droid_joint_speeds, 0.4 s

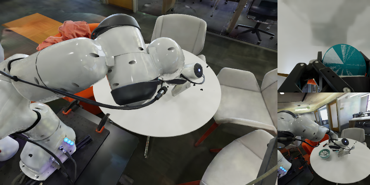R joints -65 64 38 -93 10 140 -114, 620 -234 61, 33 58 -75, -88 48 -1, 66. Camera -67 -420 756, 58 29 -76, 45 -89 0

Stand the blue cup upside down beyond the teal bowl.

[0.31, -0.25, -0.20, -0.12, -0.12, 0.12, 0.33, 0.26]
